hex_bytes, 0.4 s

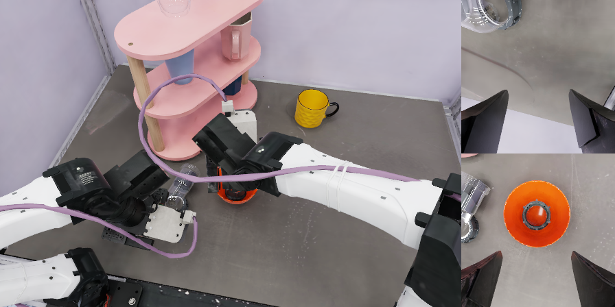R 14 599 383, -4 75 66, 100 -2 8, 79. L -217 644 315, 10 95 29, -25 30 -92, 69. Camera 749, -1 80 60, 100 1 0

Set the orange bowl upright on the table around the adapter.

done
